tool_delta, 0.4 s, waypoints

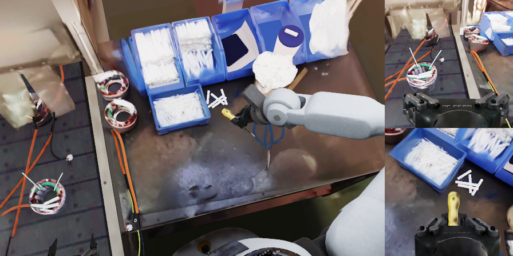R 141 1145 442, -31 92 25, 64 1 77, 20. L -339 1086 57, -14 59 80, 99 2 16, 102. Camera 1253, 0 94 34, 100 0 0

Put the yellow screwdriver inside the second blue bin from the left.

R613543536499501500480
